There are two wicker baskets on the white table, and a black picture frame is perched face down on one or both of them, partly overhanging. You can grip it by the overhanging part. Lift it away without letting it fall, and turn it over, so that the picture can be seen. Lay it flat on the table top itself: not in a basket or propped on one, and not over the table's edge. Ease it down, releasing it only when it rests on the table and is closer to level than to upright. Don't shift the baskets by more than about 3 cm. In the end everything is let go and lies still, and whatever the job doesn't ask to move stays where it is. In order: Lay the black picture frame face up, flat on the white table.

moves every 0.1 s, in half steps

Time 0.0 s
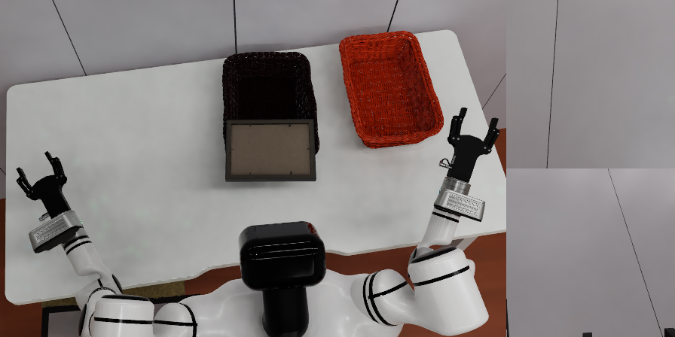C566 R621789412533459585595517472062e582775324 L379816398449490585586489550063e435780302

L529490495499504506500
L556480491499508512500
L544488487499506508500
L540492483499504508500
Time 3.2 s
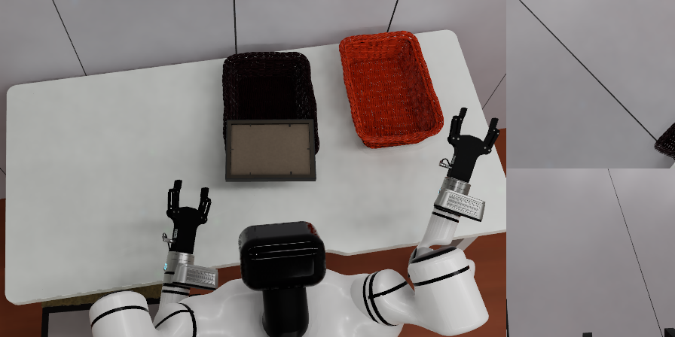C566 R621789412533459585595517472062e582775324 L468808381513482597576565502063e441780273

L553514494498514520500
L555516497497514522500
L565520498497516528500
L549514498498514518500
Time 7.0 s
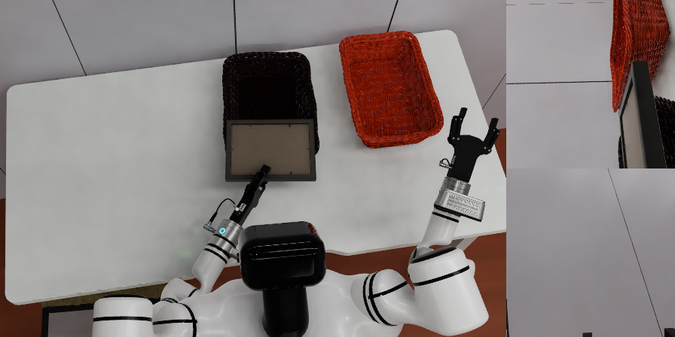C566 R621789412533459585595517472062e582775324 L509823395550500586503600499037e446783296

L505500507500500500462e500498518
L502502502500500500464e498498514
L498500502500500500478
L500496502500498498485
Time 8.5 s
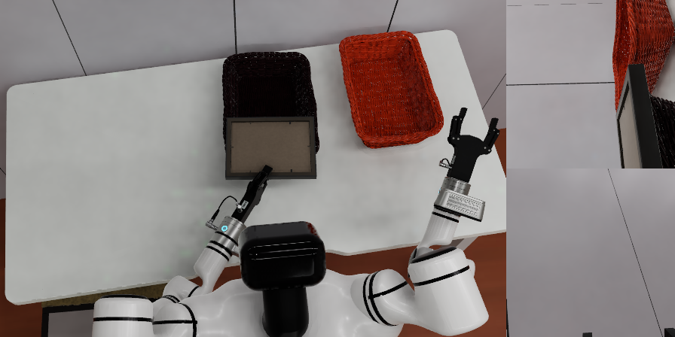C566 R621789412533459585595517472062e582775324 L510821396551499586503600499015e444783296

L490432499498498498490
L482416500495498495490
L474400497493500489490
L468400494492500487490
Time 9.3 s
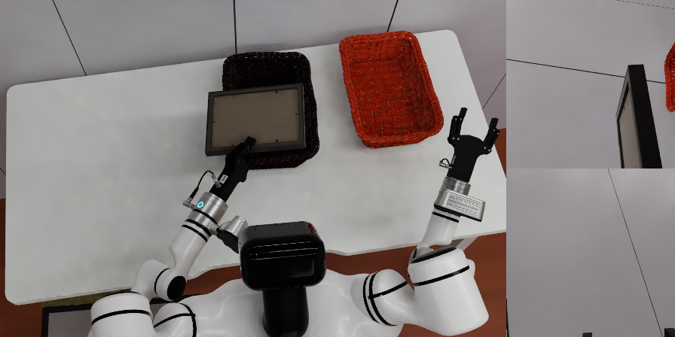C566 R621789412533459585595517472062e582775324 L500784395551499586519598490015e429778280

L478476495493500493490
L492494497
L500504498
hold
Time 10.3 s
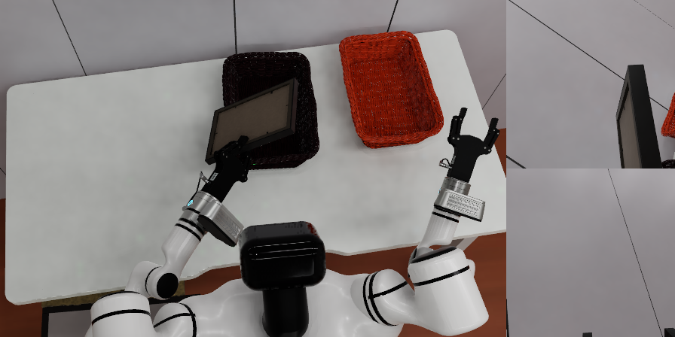C566 R621789412533459585595517472062e582775324 L498783394551500586559573465015e425776280

L500500500447500409490
L500498500447502407490
L500500502447502409490
L498502504446500413490e477486525
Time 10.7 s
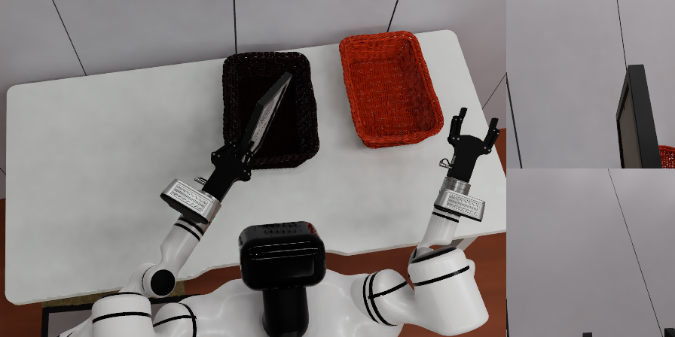C566 R621789412533459585595517472062e582775324 L498783394551500586586499449015e419773285

L500502500451500420490e484490518
L500498500458500428490
L476508497472502452490
L453516492483502474490
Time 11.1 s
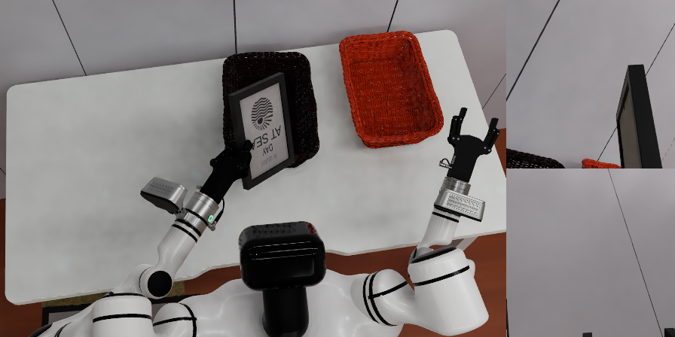C566 R621789412533459585595517472062e582775324 L496783393551500586572446457015e414769289

L434526492490502485490
L433532490490502483490
L440530493491502489490
L442528495489500489490
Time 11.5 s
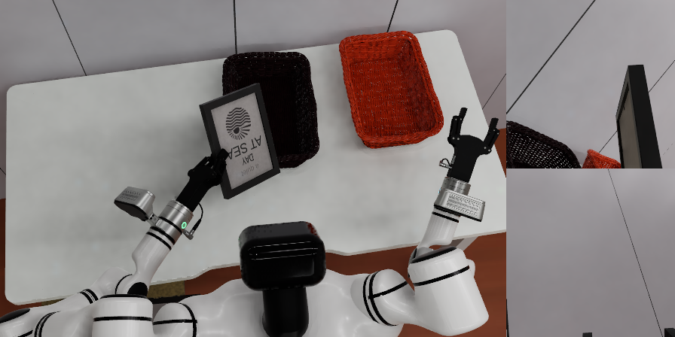C566 R621789412533459585595517472062e582775324 L484790391552501585563432462015e405760293

L441534491486500486490
L445536491485502490490
L446536493485502490490
L444540493481500490490
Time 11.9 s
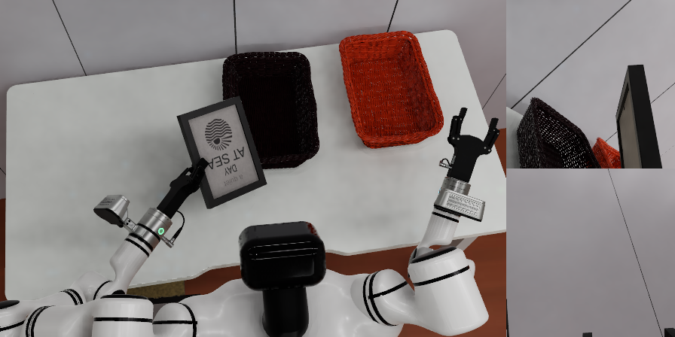C566 R621789412533459585595517472062e582775324 L473798389553506584554421472015e401754296

L446542493483500492490
L448540494483500490490
L448546494481498490490
L450542496483498492490
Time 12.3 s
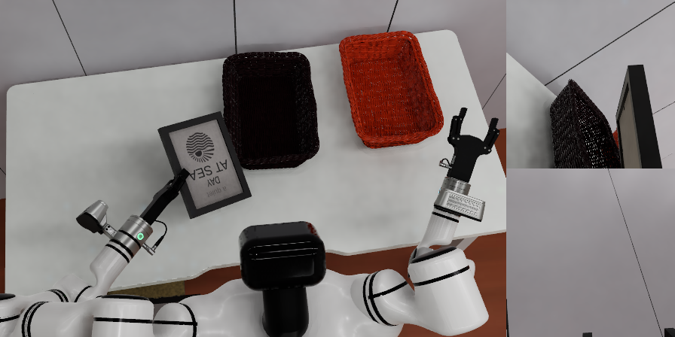C566 R621789412533459585595517472062e582775324 L463807387553514583546413485015e399751298

L452544494481498490490
L452548494479498487490
L458546497483498492490
L462546497483498490490
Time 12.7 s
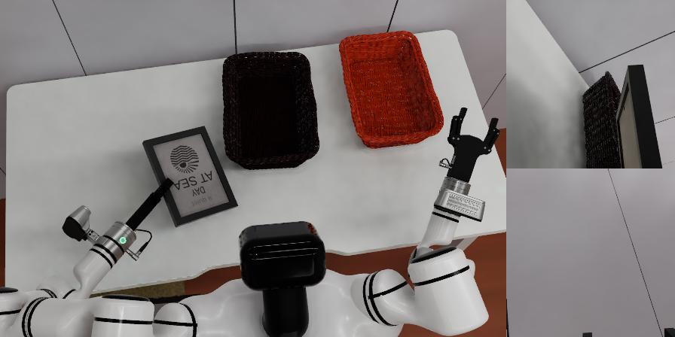C566 R621789412533459585595517472062e582775324 L454817385553521582538407500015e400750300

L464552496478496485490
L470544498483498492490
L478536501490500497490
L482538500492500499490
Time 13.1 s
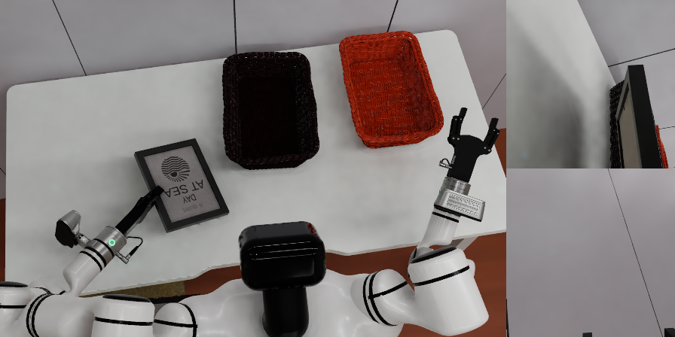C566 R621789412533459585595517472062e582775324 L448827384553528580532406512015e402753303

L484538498494500501490
L488528499496500500490
L492518501
L496516502
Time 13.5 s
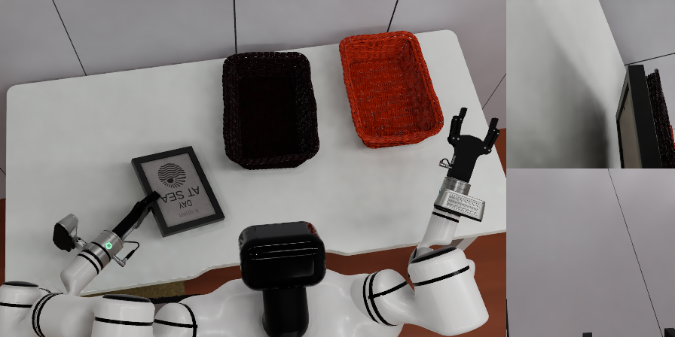C566 R621789412533459585595517472062e582775324 L446832384553530579532406514015e404756304

L496514502
L498516500
L498514500
L498514500
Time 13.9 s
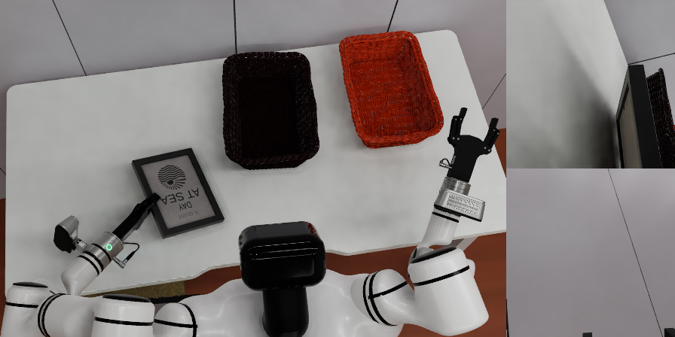C566 R621789412533459585595517472062e582775324 L445835384553530579532406514015e407760304

L496514500
L496514500
L496512498
L496510498
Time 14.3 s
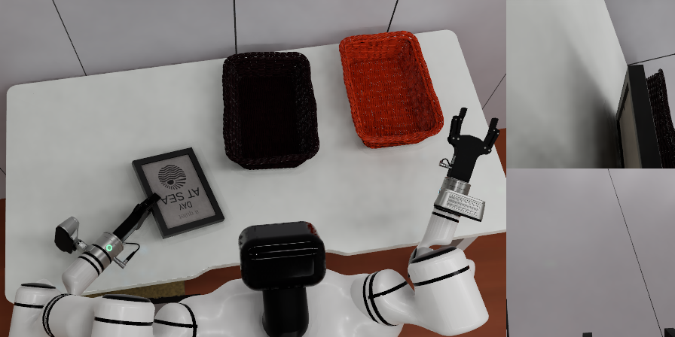C566 R621789412533459585595517472062e582775324 L445836384554529579531406513015e409762305

L496508498
L496508498
L496508498
L494508497
L494508497
L494508497
L494508497
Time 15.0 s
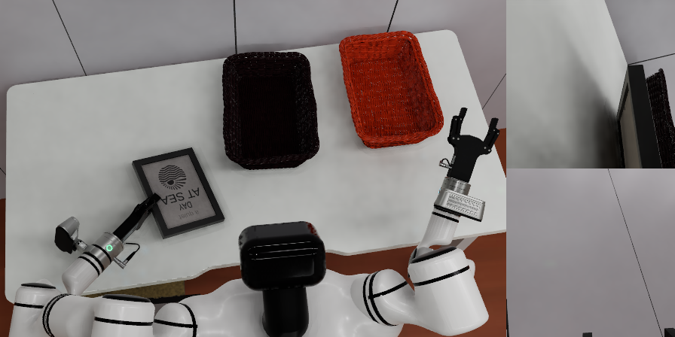C566 R621789412533459585595517472062e582775324 L445836384554529579531406513015e409762305

L496506498
L498504498
L498504498
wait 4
L500502500497500506540
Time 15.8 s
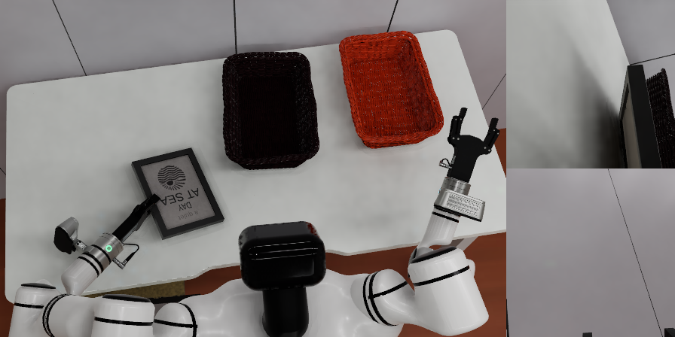C566 R621789412533459585595517472062e582775324 L445838384553532579533407515019e408761305

L500504500495500509540
L503488506495500511539
L505480513494498517519
L501484510491498521506
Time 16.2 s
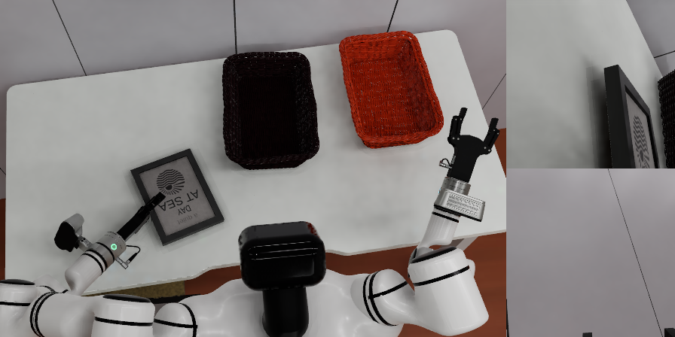C566 R621789412533459585595517472062e582775324 L445840383548544576546414521060e402753304

L499488508491500521500
L499488508491500523500
L499490508489498523500
L498490504490496519500
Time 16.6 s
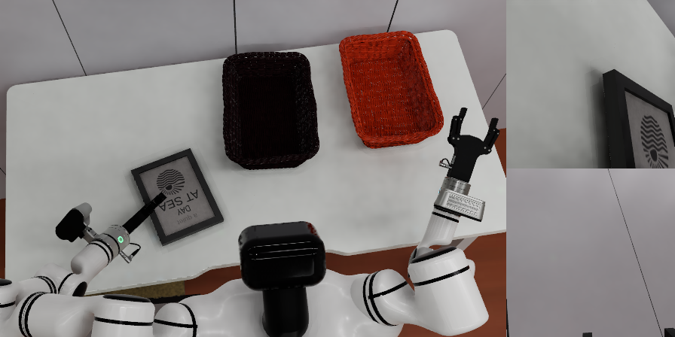C566 R621789412533459585595517472062e582775324 L444841383538559571563427527061e398746301

L500490500492496517500
L499488494495496507500
L500492484497494494500
L487486488
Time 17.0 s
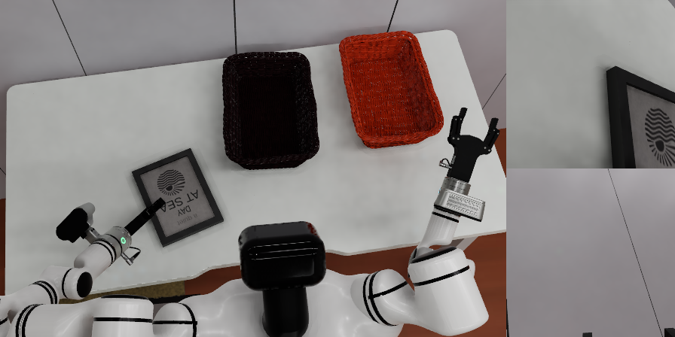C566 R621789412533459585595517472062e582775324 L442842379533565568567433532061e396745294

L485480492506500499500
L485460490506500499500
L485440492506500499500
L485418494506498497500
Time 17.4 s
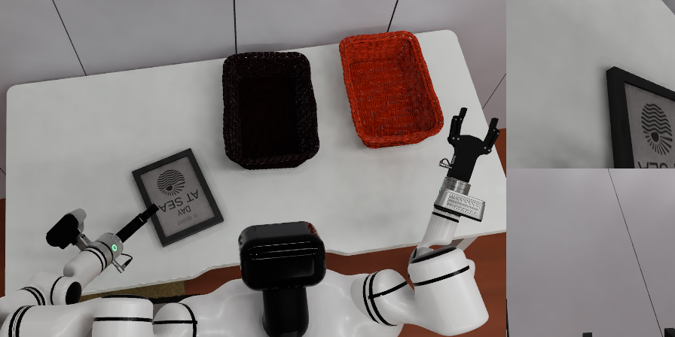C566 R621789412533459585595517472062e582775324 L439836374534565568568433531061e394738292

L483406494506496497500
L488410501506498499500e488438466
L490424501
L498452504
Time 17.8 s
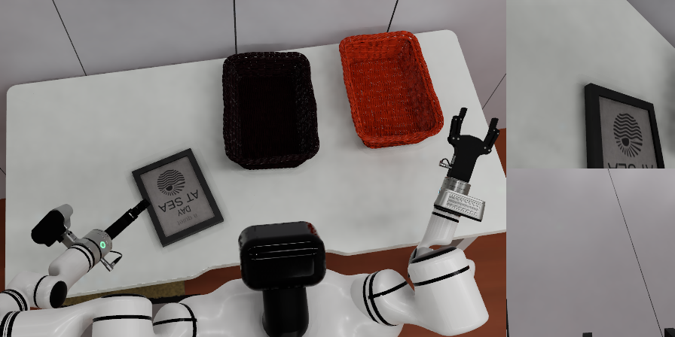C566 R621789412533459585595517472062e582775324 L437822371533565568568433531061e391727287

L499476510
L504484515
L504484515504498497500
L504482517504498497500
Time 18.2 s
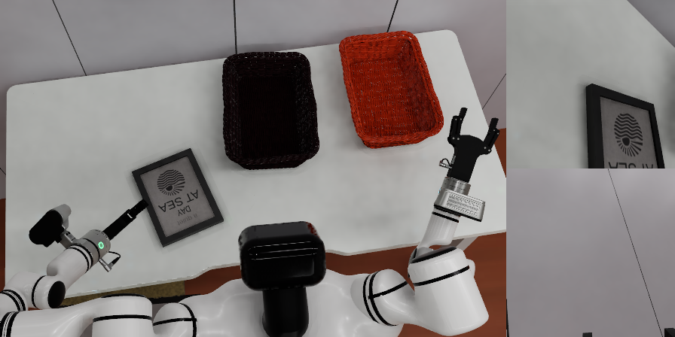C566 R621789412533459585595517472062e582775324 L437822371533565568568433531061e391726286

L504482515504498497500
L505486513
L503494506
L502496504
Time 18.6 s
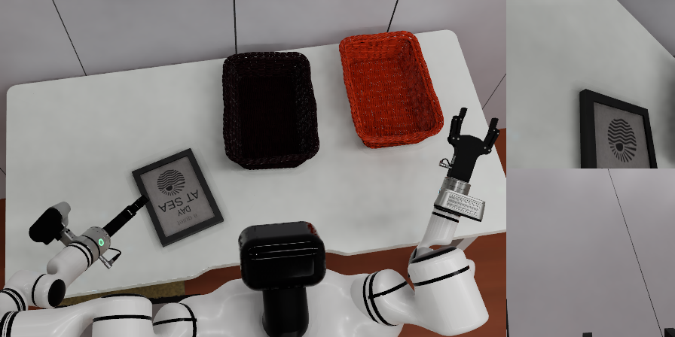C566 R621789412533459585595517472062e582775324 L437820373533564570567432531061e391726286

hold
hold
hold
hold
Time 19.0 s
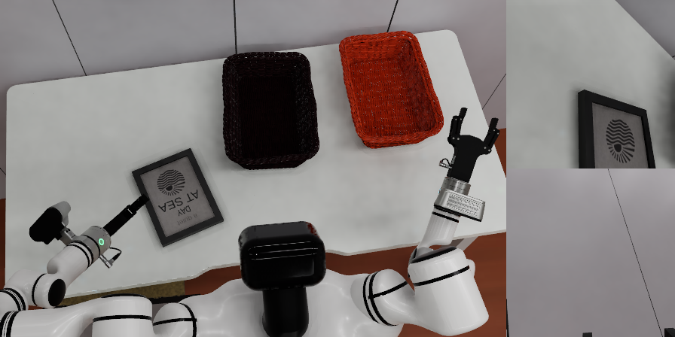C566 R621789412533459585595517472062e582775324 L437820373533564570566432530061e391726286

hold
hold
hold
hold
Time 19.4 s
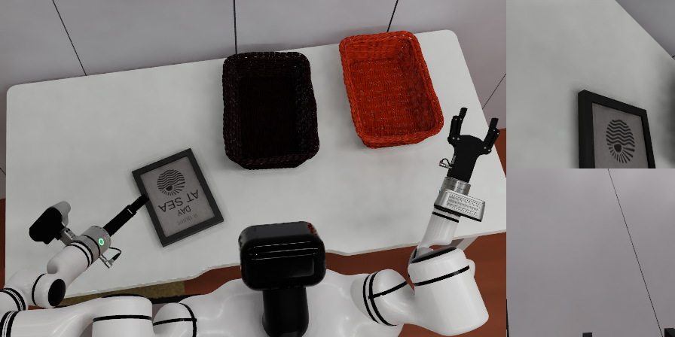C566 R621789412533459585595517472062e582775324 L437820373533564570566432530061e391726286

hold
hold
hold
hold
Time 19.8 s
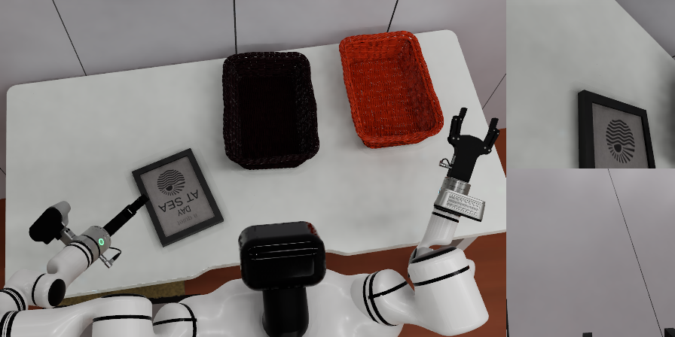C566 R621789412533459585595517472062e582775324 L437820373533564570566432530061e391726286

done
